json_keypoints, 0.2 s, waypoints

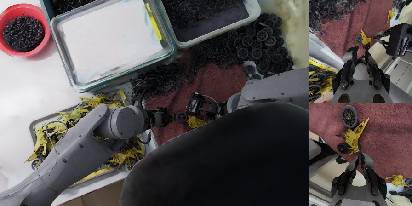R 199 -180 37, 2 28 -96, 73 -66 -18, 7. L 254 -48 96, -10 -61 -79, -33 -72 60, 17. Camera 194 29 944, 14 -6 -99, -37 -93 0
{"right": {"points": [197.1, -213.8, 152.3, 189.2, -171.5, 39.5, 208.6, -189.2, 34.7]}, "left": {"points": [265.3, 25.3, 190.5, 247.3, -61.2, 107.2, 259.7, -34.4, 84.9]}}

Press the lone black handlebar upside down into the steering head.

{"right": {"points": [197.3, -216.2, 143.6, 190.5, -173.0, 31.4, 204.8, -186.3, 27.2]}, "left": {"points": [264.8, 25.8, 190.4, 247.3, -61.3, 107.5, 259.8, -33.6, 84.5]}}
